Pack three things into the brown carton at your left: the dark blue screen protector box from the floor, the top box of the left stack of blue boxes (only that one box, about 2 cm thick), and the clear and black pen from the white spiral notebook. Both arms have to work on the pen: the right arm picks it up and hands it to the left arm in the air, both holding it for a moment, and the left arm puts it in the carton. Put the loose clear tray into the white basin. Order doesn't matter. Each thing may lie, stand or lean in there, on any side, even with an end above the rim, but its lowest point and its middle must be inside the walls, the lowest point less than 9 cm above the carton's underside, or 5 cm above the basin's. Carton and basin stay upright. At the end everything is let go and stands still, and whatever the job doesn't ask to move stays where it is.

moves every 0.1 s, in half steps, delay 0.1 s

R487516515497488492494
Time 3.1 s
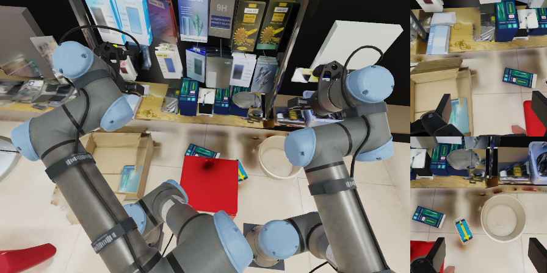C558 R587649371502587549600501494088 L437648384504586550600501491087

R473530531495474486494
R453554554490454477495
R444564567488446473500
R429580582485432467491
R425586589485426465491
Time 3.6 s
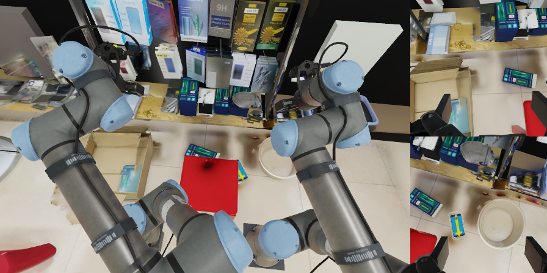C558 R579659381502590544597487522082 L437648384504586550600501491087

R420592593485420465491
R420594593485420467500
R420590593485420469491
R420590593485420471491
R420588593486418473491
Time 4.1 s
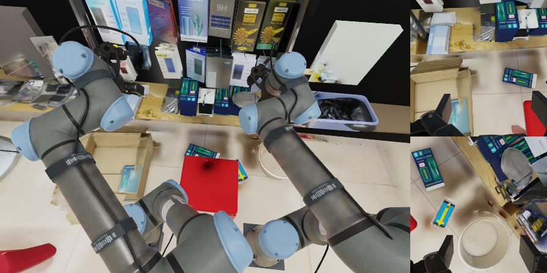C558 R561680401502594534559472576069 L437648384504586550600501491087

R418590593486416475500
R418588593484416477490
R418590595484416479491
R420590595484416481491
R420592595486416483500
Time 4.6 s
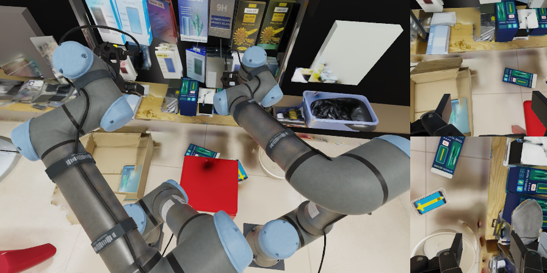C558 R543700423501597523494477597055 L437648384504586550600501491087

R418590593486414483491
R418590593487414485491
R418590593485414487491
R420592593485414491500
R420592591485414493490
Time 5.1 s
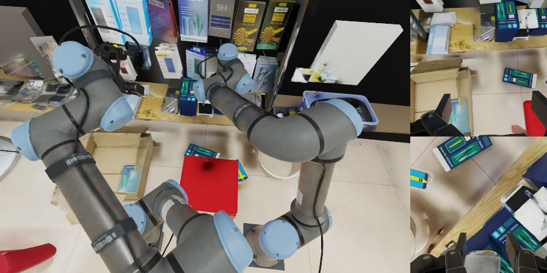C558 R524721444501599512432492573046 L437648384504586550600501491087

R420590591485414493491
R431578580488426495491
R440568569490436497500
R456552550492452499500
R462544543494460501500
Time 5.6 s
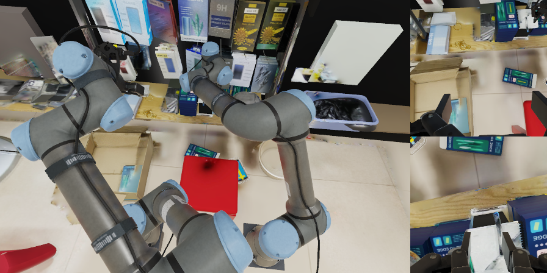C558 R509738462500600502403500523036 L437648384504586550600501491087

R480524522496478500500
R491512509498492500500
hold
hold
hold
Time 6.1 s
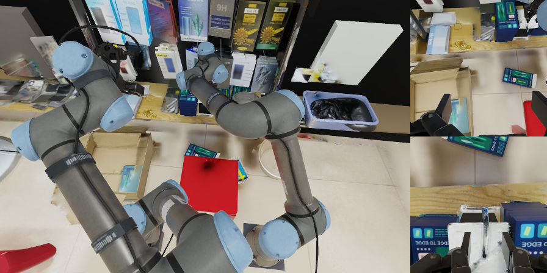C558 R505743466500600500401500510036 L437648384504586550600501491087

hold
R498526502
R498550502
R496570500
R498570498
R500554498
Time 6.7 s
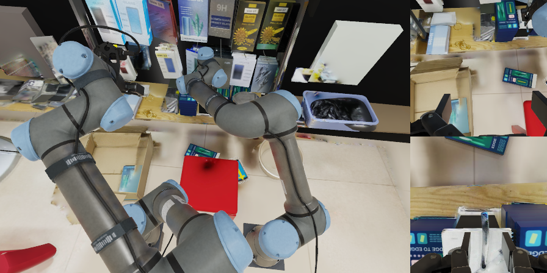C558 R505751467500600500400500510036 L437648384504586550600501491087

R502538500
R502520500500500500464
R500512500500500500464
R502506498500500500465
R502504498500500500481
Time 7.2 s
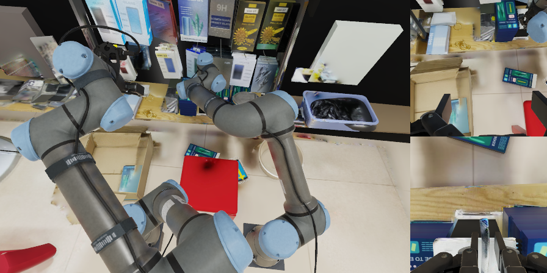C558 R504757467500600500400500510015 L437648384504586550600501491087

R502504498500500500490
R502502498498500500490
R502502498498500500490
hold
R502504498
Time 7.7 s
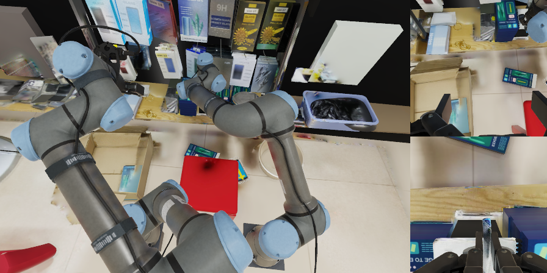C558 R504757467500600500400500510011 L437648384504586550600501491087

R502504498
R502504498
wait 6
R501480490 L511516511496502496492
R501460484 L522532520491504491492
R490434451503504514490 L542560541482510481492
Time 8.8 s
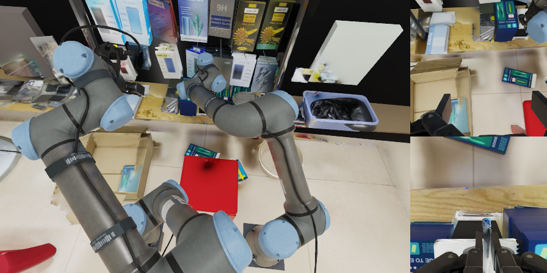C558 R505756466500600500400500510011 L438649385505587549600500490084

R475422424509508529490 L555578551476512476500
R464418389512512545490 L570596566471516470486
R459418379512512551490 L572600570469516471486
R458422369511514553490 L575604572469518469487
R459420371511514555490 L575604572469518467500
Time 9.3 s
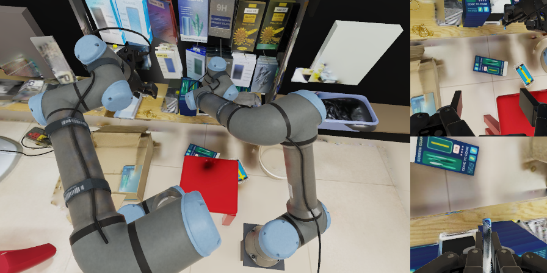C558 R499740445473596507405472516011 L451669398527592529596477482066

R462428383508512549490 L577604572471518464486
R467434394508510545490 L575604572473516464486
R475452424505506532490 L577604572473516464487
R483466445502506524490 L575604572473516464500
R490482477501502510490 L577602572473516464486
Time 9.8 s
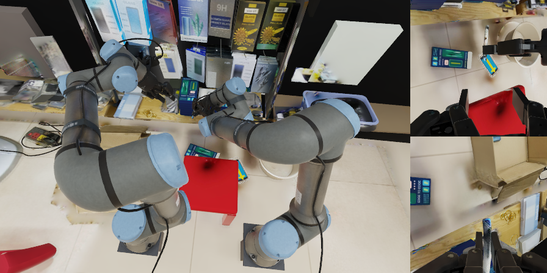C558 R491727422443581516422441521011 L468693414554584504582448479052

R495492490 L575602572473516464486
R498496500 L568590564477514468487
R498496502 L557580557481512470500
R498496502 L542558541486508479500
R498496502 L531544529489506485500
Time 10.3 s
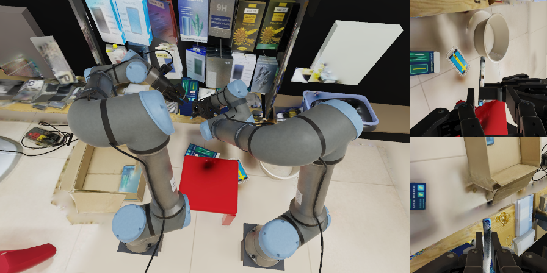C558 R491725419441579516424439521011 L483713429573566483564425482038

L517520515495504492500
L508508505
hold
hold
hold
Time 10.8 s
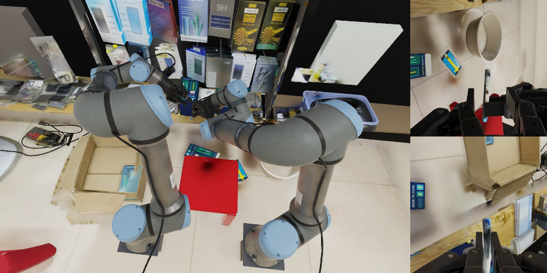C558 R491725420441579516424439521011 L486717432576561479559421483038

L514514497500500500492
L530526493500500500492
L543538488500500500493
L543538488
L535530489
L525522492
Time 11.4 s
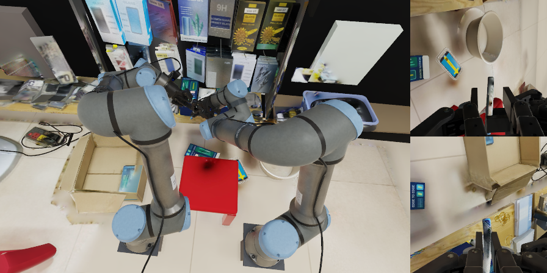C558 R490725420441579516424439521011 L493723430576562479559421483030

L514512495498500500470
L508508497498500500470
L502502500500500500471
L500500500500500500488
L500500500500500500492
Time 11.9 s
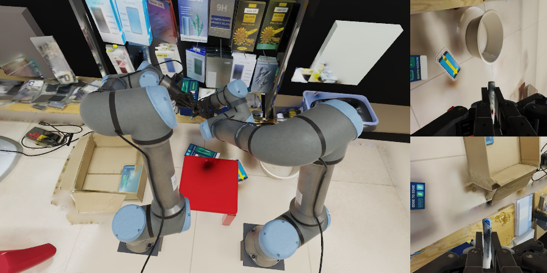C558 R491725420441579516424439521011 L495725429576561479559421484008

L500500500500500500492
L500500500500500500492
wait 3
R502498500500500500522
R502496500500500500522
R518478494500500500522
R531460491500500500511
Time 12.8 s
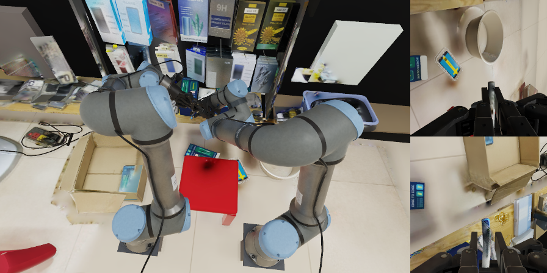C558 R491724420441579516424439521027 L495725429576561479559421484008

R563432484 L480502498500500502492
R583418481 L457504494501500506492
R600414477 L424524481501498512492
R600420477 L409544470501498516492
R579444483 L396564461504498520492
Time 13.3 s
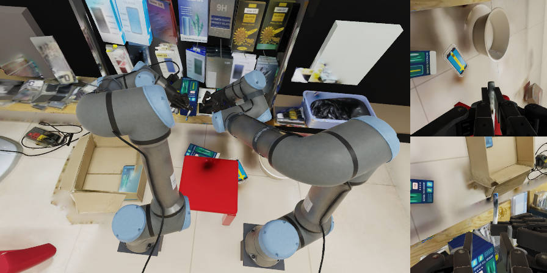C558 R506708416441579517424438521032 L487728427573565479563424484008

R557460489 L396570459504498520492
R526482496 L394574455504496522493
R512492497 L392576453502496520493
L389578451504496522493
L387582452504498522492
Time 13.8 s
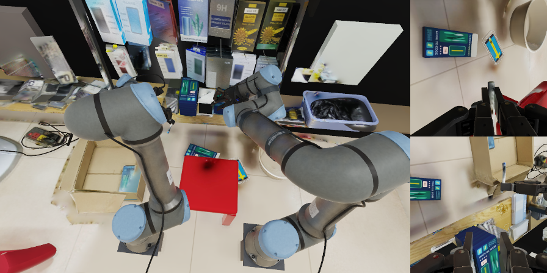C558 R516701414441579517424438521032 L463744417562576483575435484008

L387584450504496524492
L385586450504496524493
L385588446504496524493
L383590446504496524493
L383592446504496524493
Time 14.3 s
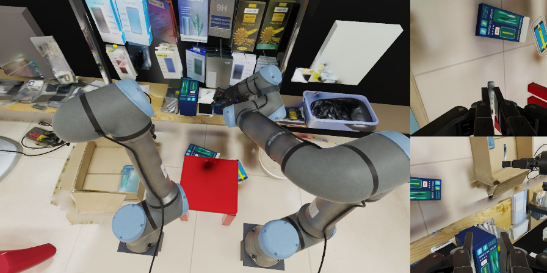C558 R516701414441579516424438521032 L436763406547587487586451484008

L383594446504496524493
L383592446504496524493
L381592444504496524493
L381592444504494524492
L381594444504496524492
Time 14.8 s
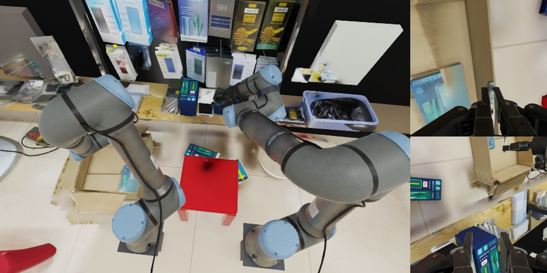C558 R516701414441579516424438521032 L409784394530595492594469486008

L383594444504494524492
L383592444504496524492
L383592442506494522492
L381592444506496522492
L387590446506496522493
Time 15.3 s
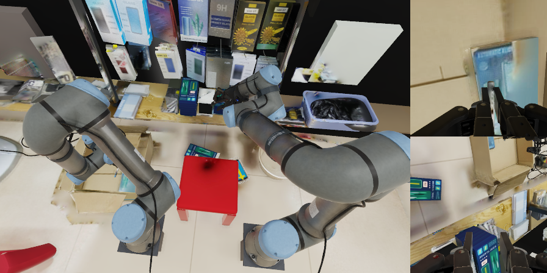C558 R516701414441579516424438521032 L382805382512599497599487489008

L393584451504496522492
L429574466503496516492
L458566482503498508493
L487550493
L494540497
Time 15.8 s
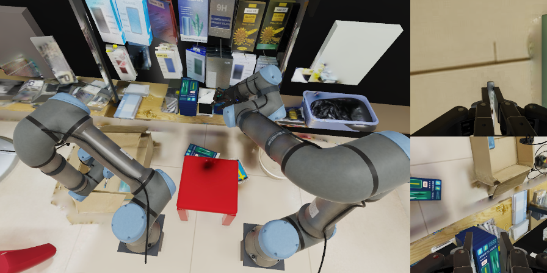C558 R516701414441579516424438521032 L365822373500600500600500491008

L500522500500500500518
L498512500500500500519
L498502500500500500519
L500502500500500500507
hold
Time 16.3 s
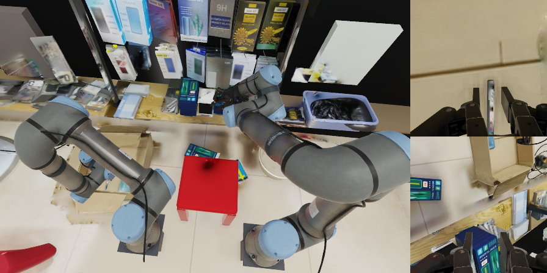C558 R516701414441579516424438521032 L364826373500600500600500491026

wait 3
R508522497497494490505 L500478500
R518546494494488482505 L500456502
R531586491489474469513 L505420508
R541610488485468461509 L507400515
R549632486482462459516 L510382523
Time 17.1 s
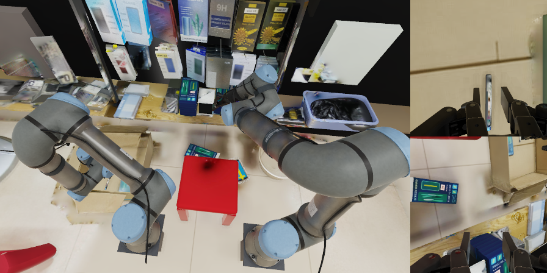C558 R520712412451587507415450516042 L364817374500600500600500491026

R553640483483464463509 L510378527
R557646483481464470521 L513376533
R557646483481466472514 L515374533
R557644485480468476513 L515372535
R557644485480472478500 L515368535
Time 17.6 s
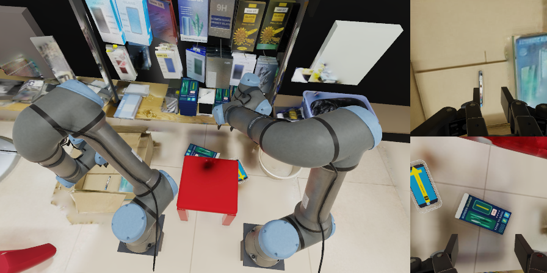C558 R532744408477596483403476495065 L367790381500600500600500491026

R555644485480474482511 L513366539
R557646483481474484511 L514364541
R557646483481474488510 L516364543
R557644485481476488500 L516362543
R557644485481478490510 L516360543
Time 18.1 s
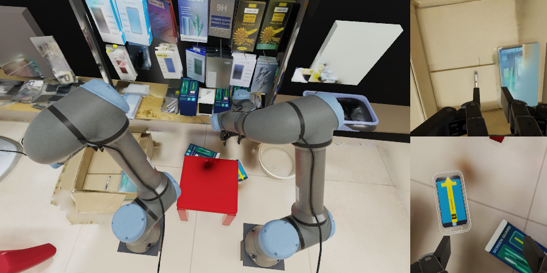C558 R545777404496593465403487477078 L371760390501600500600499491026

R557644485481478490510 L516358543
R553632483481480492510 L515372539
R547620486483482493500 L513386535
R533586491488488495500 L510420525
R524562494492492497500 L508442517
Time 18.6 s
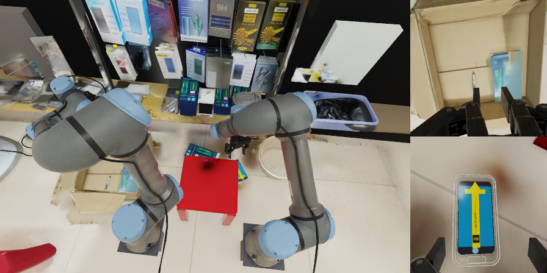C558 R557807400509587452407490464088 L374731398500600500600500491026

R510528499 L505474508
R506512501 L500486502
L500498500
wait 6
R501524490
R502546482
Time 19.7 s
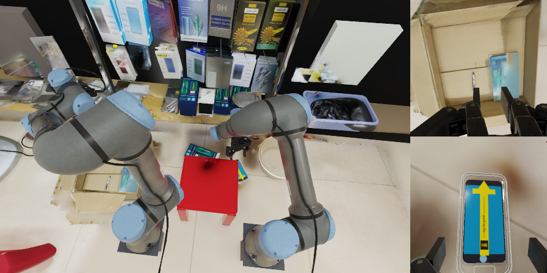C558 R559813400511586450408490462088 L375726400500600500600500491026

R506570471
R505574469
R504562478
R501546488
R495526494
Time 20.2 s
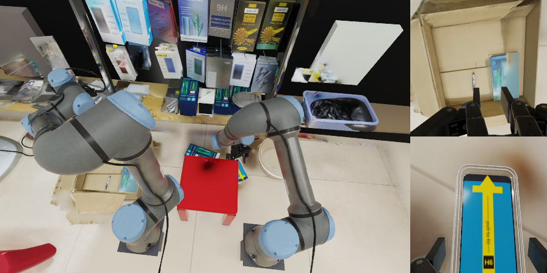C558 R560826395511586450408490462088 L375726400500600500600500491026

R490516495
R490508495503500494500
R492508495505500490500
R495508494507500485500
R496506496505502486500
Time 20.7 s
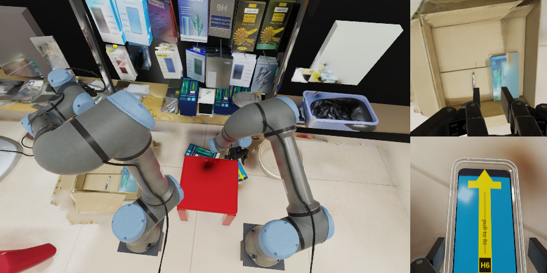C558 R558829394515587452408494462088 L375726400500600500600500491026

R500504496503502490477
R502502498502500496477
R502502500500500500479
R502496498500500500482
R502498498500500500482
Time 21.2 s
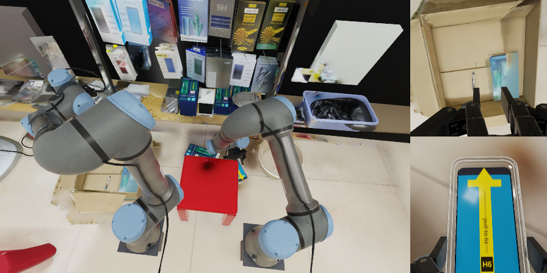C558 R558830395519587454407500462084 L375726400500600500600500491026

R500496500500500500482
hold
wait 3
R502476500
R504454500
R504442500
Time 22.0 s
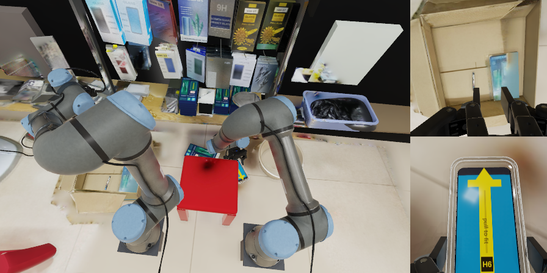C558 R558827394519587454407500462084 L375726400500600500600500491026

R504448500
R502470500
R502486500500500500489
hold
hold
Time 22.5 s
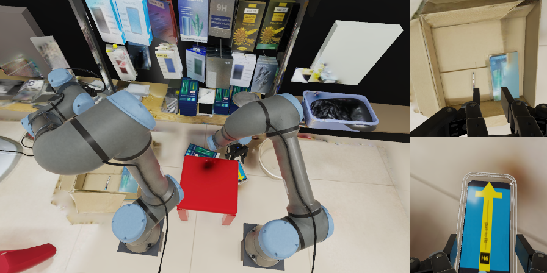C558 R559819395519587454407500462065 L375726400500600500600500491026

hold
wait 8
R500514498499506508522
R502528496495510514522
R502540496493512517522
R502542496495510512509
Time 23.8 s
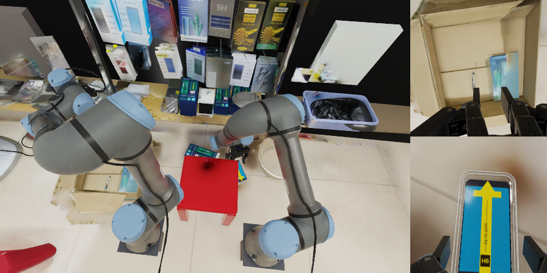C558 R559822394512587452406494466084 L375726400500600500600500491026

R500536496497506506500
R498530498
R492518499
R488512497502500498500
R490508497503500494500
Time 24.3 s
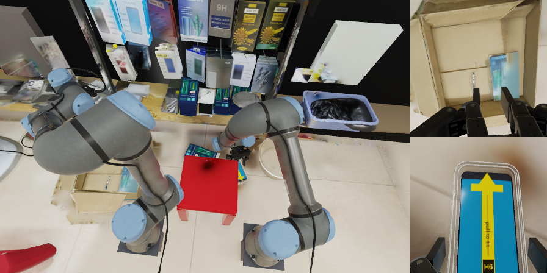C558 R559828393507586450405490469088 L375726400500600500600500491026

R494508497503500488500
R498508498503500486500
R498508498503500486500
R498506500503500492500
R498504498
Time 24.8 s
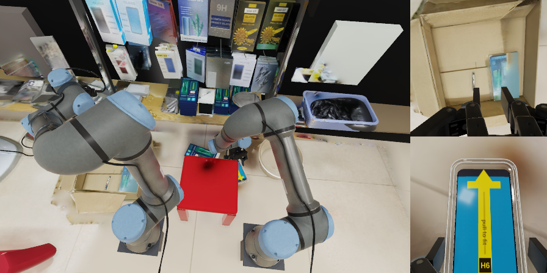C558 R558829393515586452405499469088 L375726400500600500600500491026

R500504498
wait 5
R500502500
R502504500
hold
hold
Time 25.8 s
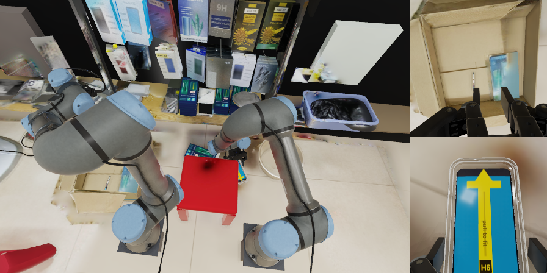C558 R558830393515587452405500469088 L375726400500600500600500491026

hold
hold
R500500502500500500478
R500500502500500500478
R500500500500500500479
R500500500500500500482
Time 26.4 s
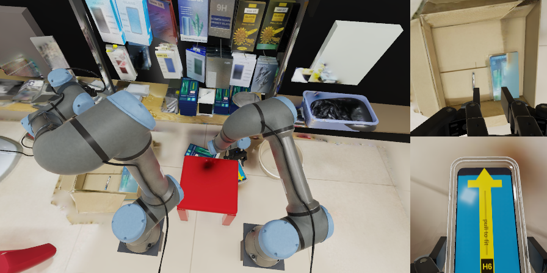C558 R558830393515587452405500469084 L375726400500600500600500491026

R500500500500500500482
R500500500500500500482
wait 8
R500478500
R500454500
R500442498
R500446500
R500468500
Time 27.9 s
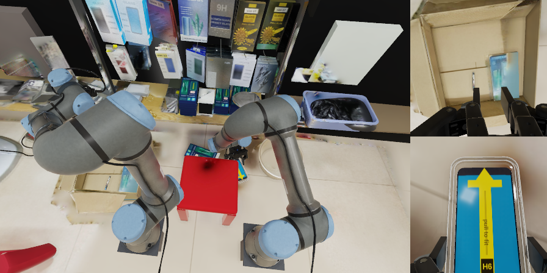C558 R558824393515587452405500469084 L375726400500600500600500491026

R500484500
hold
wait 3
R512480501502502498490
R526462504504502496490
R551428506507504491490
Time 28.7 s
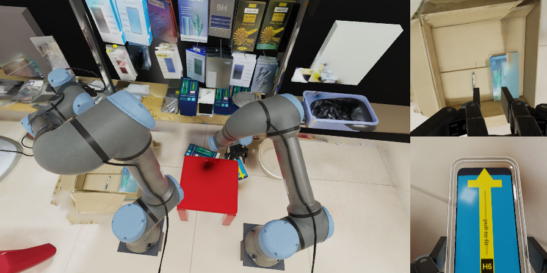C558 R559819393516587453405501470084 L375726400500600500600500491026

R563408507509504489490
R579388507513504485490
R583384509513504485490
R591386510513502487490
R591390512513500489490
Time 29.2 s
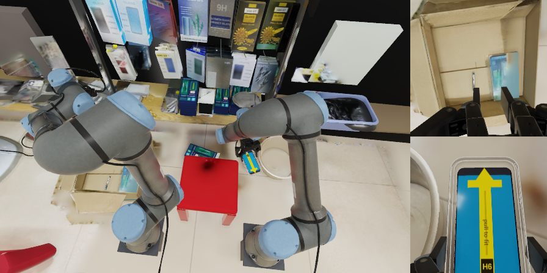C558 R575797395523588460405512473084 L375726400500600500600500491026

R600402513511494489490
R604410517511490491490
R612450520508478497490
R615480524506468501490
R594540524499460506490
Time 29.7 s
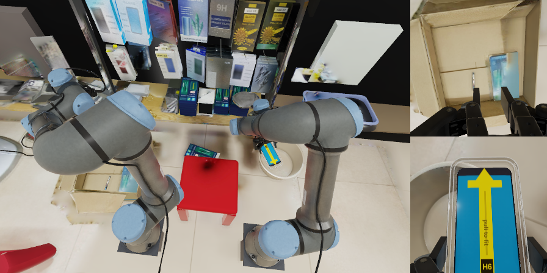C558 R599778399531590470408520466084 L375726400500600500600500491026

R572574522493458511490
R548606518489458513490
R540606519489460513490
R532610517491460513490
R534610517491460513490
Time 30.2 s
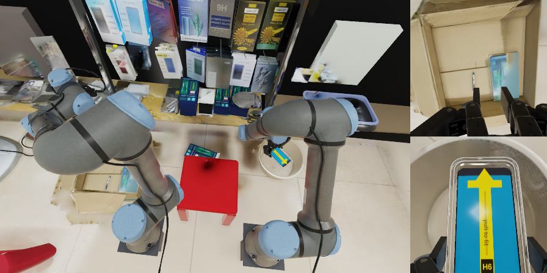C558 R613796404532591476423511437084 L375726400500600500600500491026

R531608515491462513490
R529606515491464511490
R519588508493476509490
R508570505496488504490
R502548500
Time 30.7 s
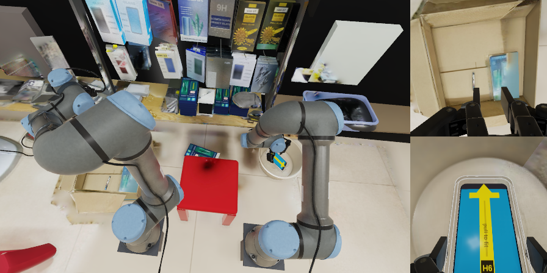C558 R619818407531593478441500419084 L375726400500600500600500491026

R500538500
R500522500500498500514
R500512500500500500505
R500504500500500500505
R500504500
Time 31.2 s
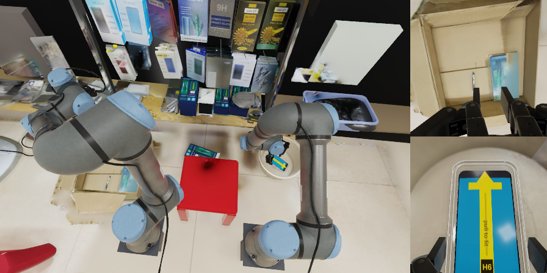C558 R619824407531593478442500419087 L375726400500600500600500491026

hold
hold
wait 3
R498476500500500500495 L522516500500496498495
R498450500500500500495 L542532500501490494494
R478408506504508502495 L576560499503482488495
